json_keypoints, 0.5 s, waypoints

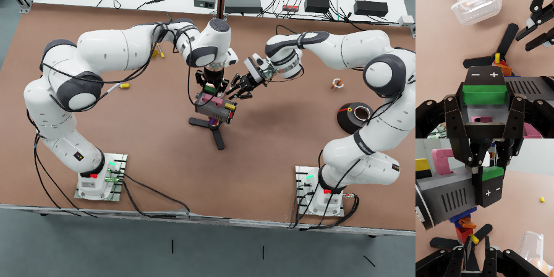R 347 -66 170, -43 78 -45, 87 49 0, 26. L 317 25 245, -11 5 -99, -32 -95 -2, 59. Camera -302 10 1276, 36 1 -93, 6 -100 1
{"right": {"points": [398.7, -159.4, 223.6, 326.5, -77.0, 169.7, 366.7, -54.7, 169.5]}, "left": {"points": [330.0, 18.2, 364.2, 304.3, -12.6, 244.5, 329.2, 62.2, 245.8]}}

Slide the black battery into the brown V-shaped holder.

{"right": {"points": [398.7, -159.2, 223.6, 326.6, -76.7, 169.7, 366.8, -54.4, 169.6]}, "left": {"points": [331.7, 11.0, 345.2, 308.3, 0.5, 226.4, 321.4, 37.1, 226.9]}}
